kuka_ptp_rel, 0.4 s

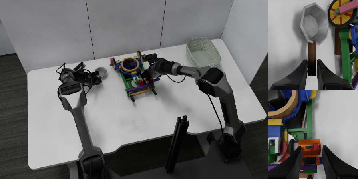R joints 38 120 -89 -26 40 46, 438 -46 96, 49 5 -87, 12 -99 1, 32. L joints 12 134 -95 -55 58 38, 494 227 42, 24 -66 -71, -2 -74 68, 14. Camera -433 230 1231, 57 -12 -81, -21 -98 0

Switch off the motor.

R: PTP_REL {A1 0.06, A2 0.12, A3 0.11, A4 -0.17, A5 -0.15, A6 0.24}
R: GRIP(32.6)
L: GRIP(0.0)
